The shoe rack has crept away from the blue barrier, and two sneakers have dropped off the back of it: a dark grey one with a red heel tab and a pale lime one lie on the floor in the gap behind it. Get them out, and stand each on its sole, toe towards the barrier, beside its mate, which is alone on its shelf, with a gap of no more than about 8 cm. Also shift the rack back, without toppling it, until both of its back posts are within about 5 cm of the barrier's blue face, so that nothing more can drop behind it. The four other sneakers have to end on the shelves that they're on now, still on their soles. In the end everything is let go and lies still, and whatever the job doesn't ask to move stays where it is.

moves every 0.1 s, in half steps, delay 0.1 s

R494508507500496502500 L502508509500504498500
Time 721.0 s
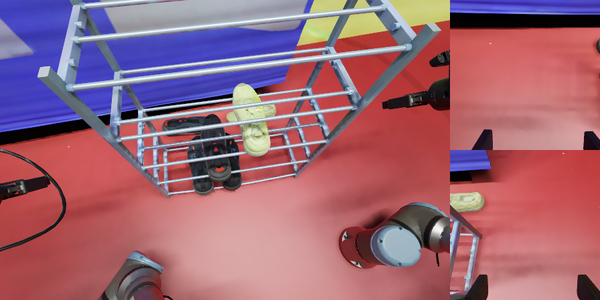C565 R629629346491588547598500519087 L378632288490588546597500523087

R489514514500492502500 L504516517501508496500
R473538537496480507500 L514540548502524490500
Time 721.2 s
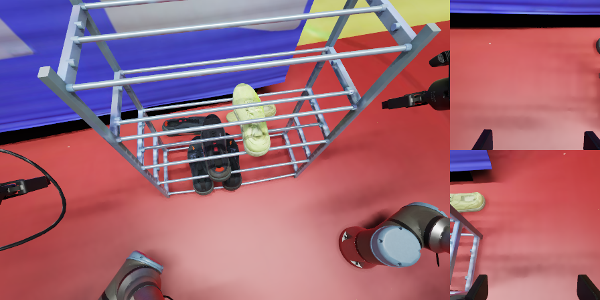C565 R628629347489587547598501521087 L379633289491588546598499522087

R461556555496472509500 L521558570505534489500
R450580577496460516500 L532580593508546483500
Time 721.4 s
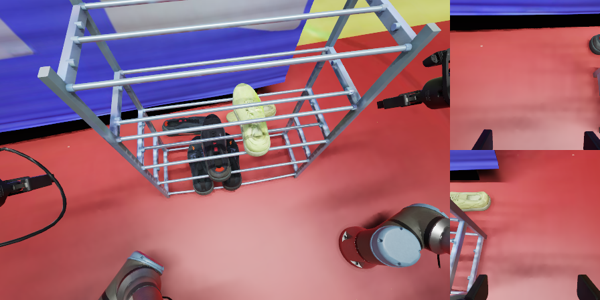C565 R626633350484588546596503527087 L380637293497588548599496514087

R444588584498454518500 L535588600508548481500
R445596590499450520500 L539594607511552480500
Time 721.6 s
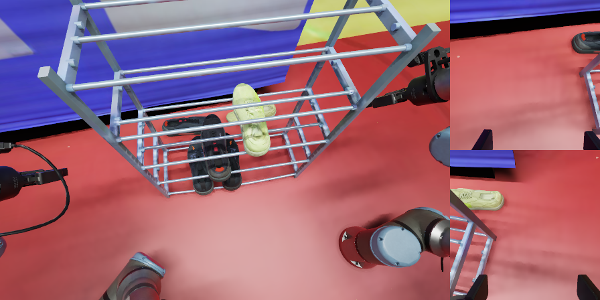C565 R622638355478587543593506535087 L382642299505587549600493504087

R445596590502450519500 L539596607512550482500
R447596588504452519500 L542596606514550483500
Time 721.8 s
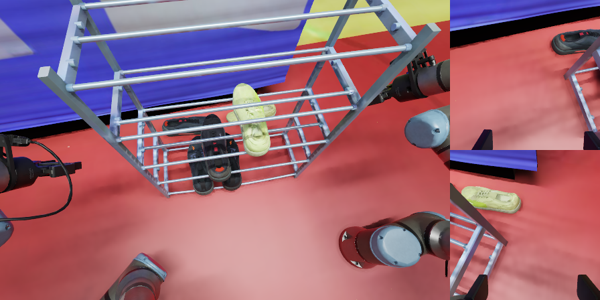C565 R616648365462585537584514553087 L386652311522584550597485483087

R448596587505452522500 L542596604515550481500
R448596585507452522500 L542596604517548481500
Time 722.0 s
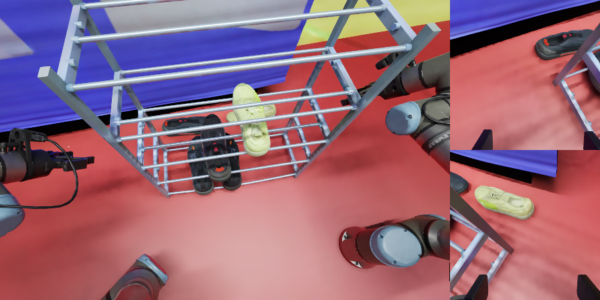C565 R611657373452582531573518566087 L390661321534580549592481467087

R448594585509452523500 L542592604520546484500
R446594582513454523500 L542594604522546484500
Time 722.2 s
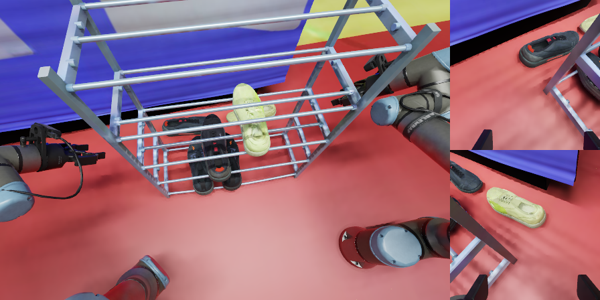C565 R607664379444578527564521574087 L393668328544576548587478456087

R446596582515454526500 L544594602524546485500
R445598580517456526500 L544596602524544485500
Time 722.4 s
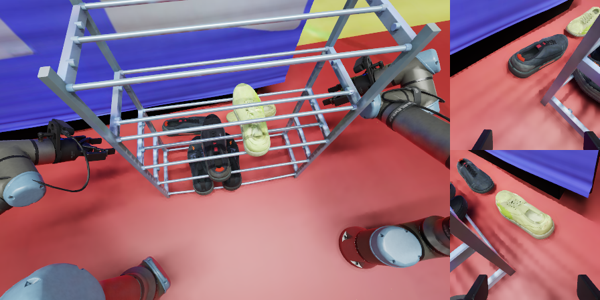C565 R601675389433571519547522585087 L397679340556569545576478439087

R445598580517456524500 L548596603526540485500
R442600575521458525500 L550596604527540488500
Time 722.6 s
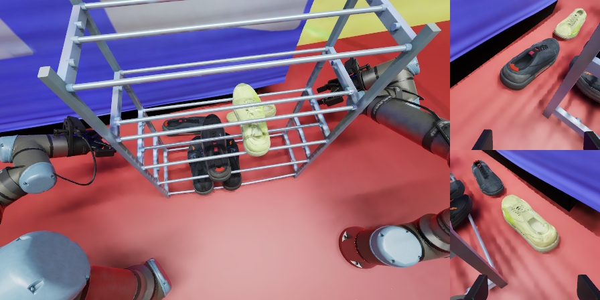C565 R597681394426566514536522591087 L401685347563565542568479430087

R440602573522460528500 L553596602527538488500
R434604565522462528500 L557596601529536490500
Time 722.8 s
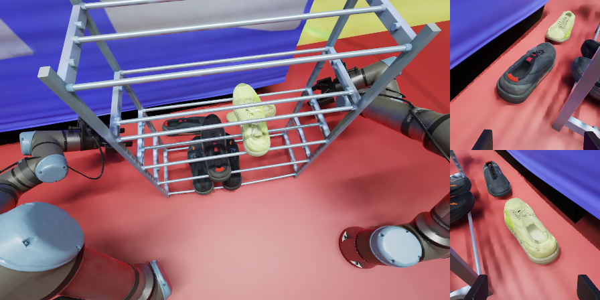C565 R590693403419558505518517597087 L406696358573557538555484418087

R429604560523464526500 L561596600527534488500
R425596542522468521500 L566588591525530491500
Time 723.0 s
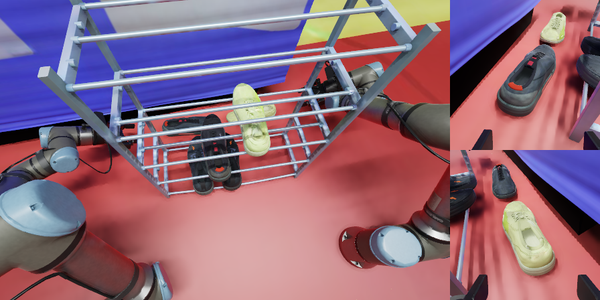C565 R584702409413550499505511599087 L411705368579551534545490411087

R427588531518474519500 L566580581520526492500
R445560514509482512500 L552554553513516497500
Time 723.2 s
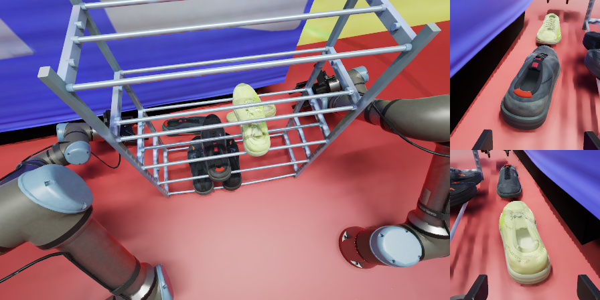C565 R578711413411544494495504600087 L417713376583546530536496407087

R463538508506490508500 L533534534507510497500
R485514501 L513512513
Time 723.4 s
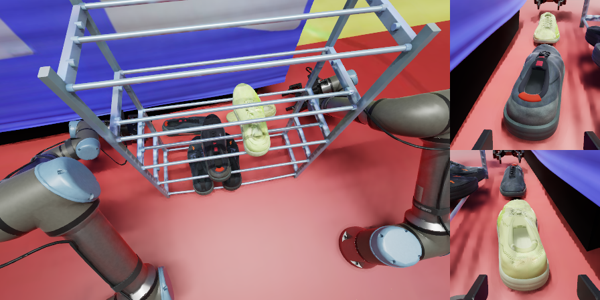C565 R573716414409541490490501599087 L422717381585544528532499405087

R494508501 L507508506
hold
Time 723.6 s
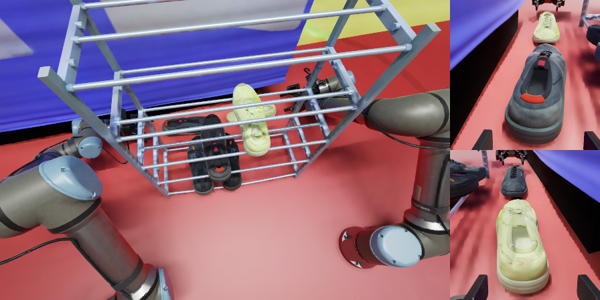C565 R571717414409540490489499599087 L423718382586544527530499405087

hold
hold
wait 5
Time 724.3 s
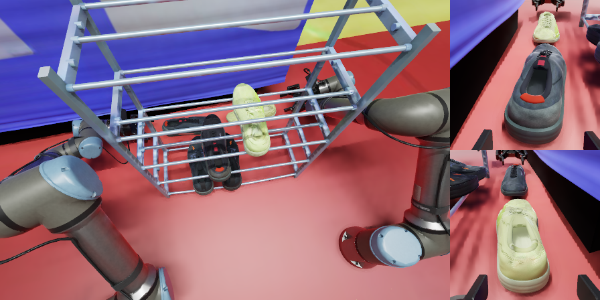C565 R571718414409540490489499599087 L423719382586544527530499405087

R492504498500498500500 L505504503
R484506496 L513506507502502498500
R465518490498494500500 L531516515503506497500
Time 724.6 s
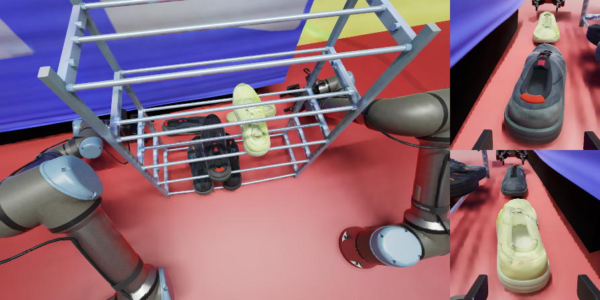C565 R571718414409540490489499599087 L423719382586544527530499405087

R452524485498492500500 L542522522503510497500
R442532483498488500500 L554528523501512496500
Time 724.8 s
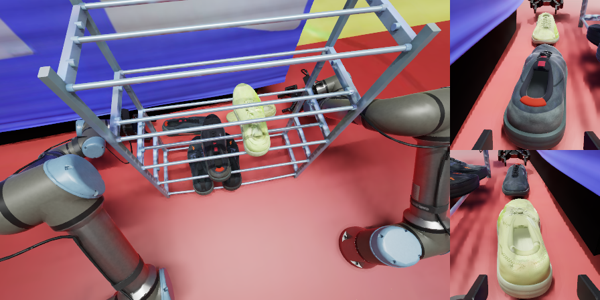C565 R568720413409540488487500599087 L426721383587542526528500404087

R442528483500490500500 L555528521501514496500
R446526486500490500500 L554526514500514498500
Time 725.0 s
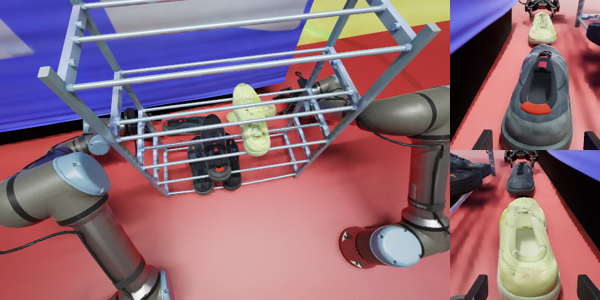C565 R563722411410540484483500599087 L431723385588541522525500403087

R448522484500492500500 L549522511500514498500
R452516487500492500500 L546516506500510500500
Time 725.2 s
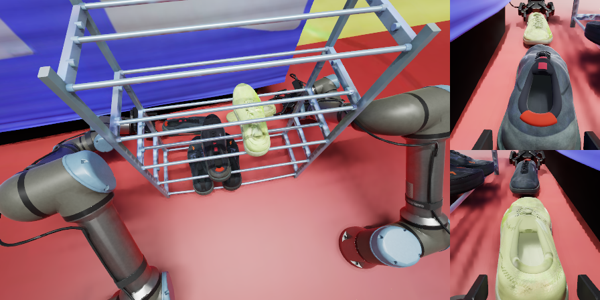C565 R558725410410540482480500598087 L436726387590540518520500402087

R454512487500492500500 L543510508500506500500
R459506491500494500500 L539504507
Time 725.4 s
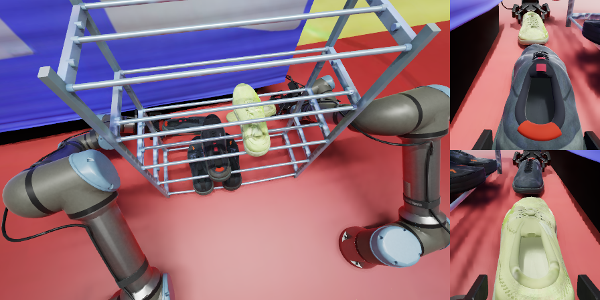C565 R553726409411540480478500597087 L441727387590540515517500401087

R465504490498494500500 L535502508
R475500492498496500460 L523502505502500500460
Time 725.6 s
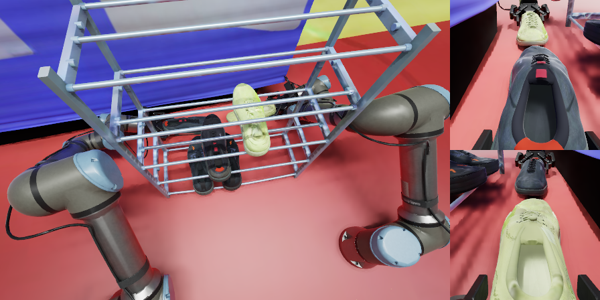C565 R550727408411540478476500597087 L444727388590540515517500401087

R484500496500496500460 L516502502500500500460
R492500498500498500460 L506502499500500500460
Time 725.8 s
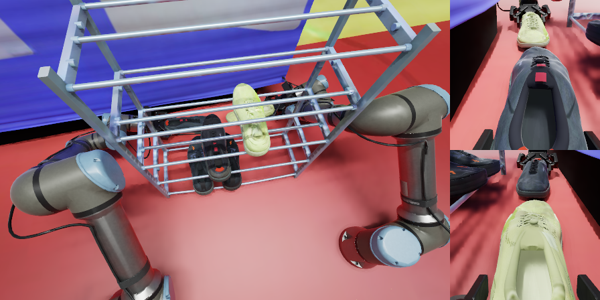C565 R548727407412540476474501597081 L446727389590540515517500401085

R496500499500500500460 L504500499500502500460
R498500498500500500460 L500500500500500500460
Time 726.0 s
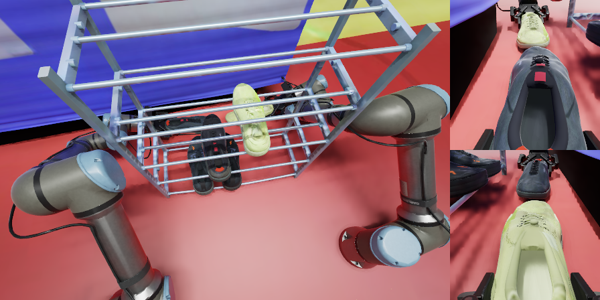C565 R547727407412540476474501597076 L447728389590540515517500401085

R498500498500500500460 L500498500500500500460
R500494498 L498494498
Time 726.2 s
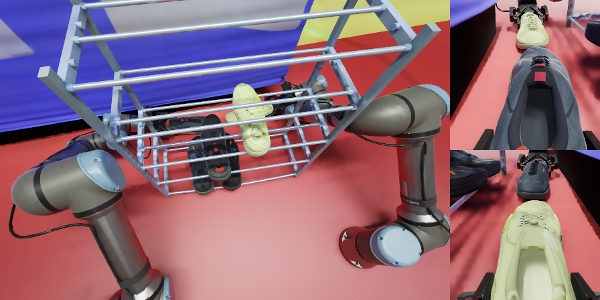C565 R547727407412540476474501597076 L447728388590540515516500401085

R500500500 L500500500
L500500500
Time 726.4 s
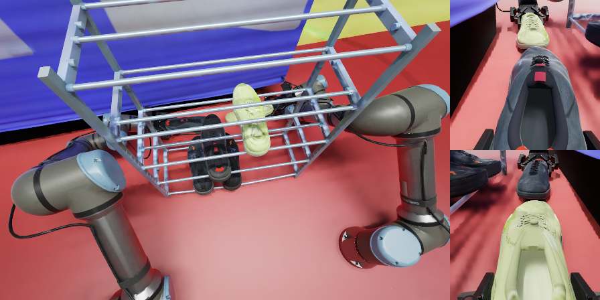C565 R547727407412540476474501597076 L447728388590540515517500401085

hold
L502508502
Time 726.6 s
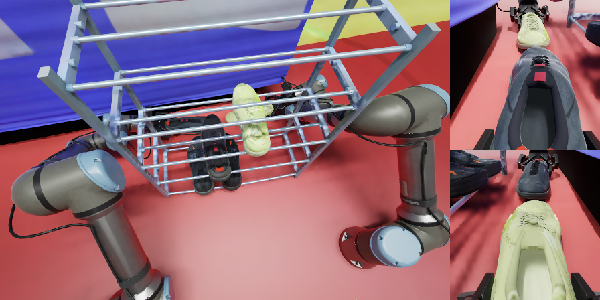C565 R547727407412540476474501597076 L447728388590540515517500401085

L502508502
R502494500 L500502500
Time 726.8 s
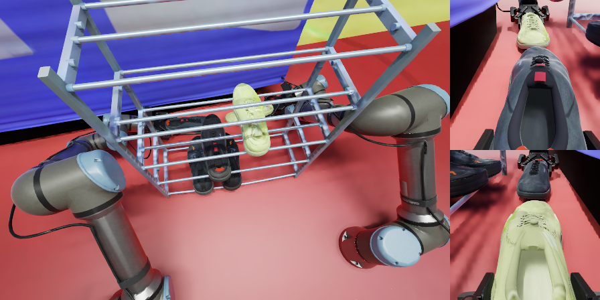C565 R547727407412540476474501597076 L447728388590540515517500401085

R500500500 L500500500
L500500500
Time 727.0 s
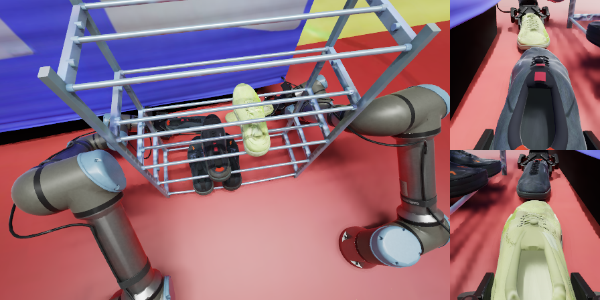C565 R547727407412540476474501597076 L447727389590540515517500401085

hold
hold
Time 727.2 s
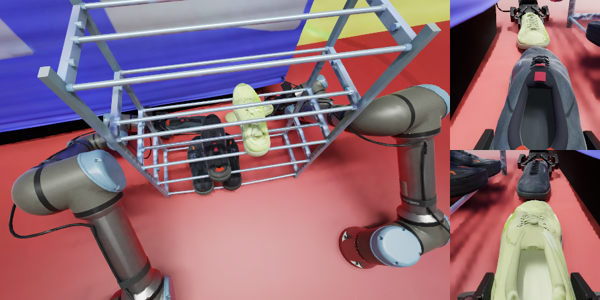C565 R547727407412540476474501597076 L447728389590540515517500401085

hold
L500498498
L501498496
L502496492
